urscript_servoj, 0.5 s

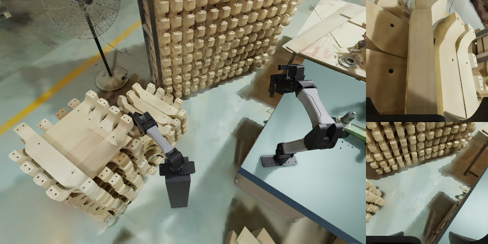R joints -1 71 71 -42 1 0, 332 -299 234, 74 -2 -67, -2 -100 1, 74. L joints 32 187 116 38 17 -43, 548 537 -276, 84 18 -52, 53 -50 68, 53. Camera -394 301 1109, 54 -5 -84, -9 -100 1
servoj([-0.0167, 1.2447, 1.2419, -0.7320, 0.0123, -0.0083]) # right
rq_move(0) # right
servoj([0.5513, 3.2633, 2.0329, 0.6556, 0.2897, -0.7424]) # left
rq_move(71) # left

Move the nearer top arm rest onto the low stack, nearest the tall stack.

servoj([0.5601, 3.1552, 1.9168, 0.5330, 0.1943, -0.5434]) # left
rq_move(5) # left
